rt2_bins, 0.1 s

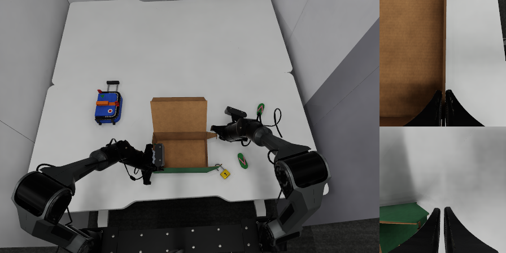R 361 -181 64, 29 25 -92, -23 -92 -32, 2. L 237 67 66, -1 -48 -88, -100 4 0, 3. Camera -21 -36 939, 44 -2 -90, -5 -100 -1

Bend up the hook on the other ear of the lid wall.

0 129 128 128 128 128 128 250 128 128 128 128 128 128 255
